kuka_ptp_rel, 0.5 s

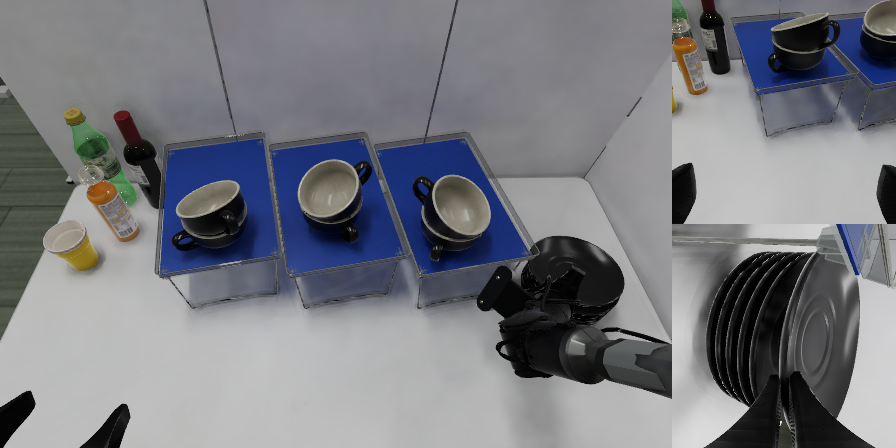R joints 24 97 -33 -89 50 49, 334 -344 110, 60 -56 -58, 43 -39 82, 4. L joints -3 0 -29 -5 58 2, 115 281 272, 89 -13 -44, -13 -99 4, 101. Camera 1 8 732, 61 0 -79, 0 -100 0

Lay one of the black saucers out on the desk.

R: PTP_REL {A1 -0.27, A2 -0.04, A3 0.05, A4 -0.09, A5 -0.13, A6 0.18}
R: GRIP(0.0)
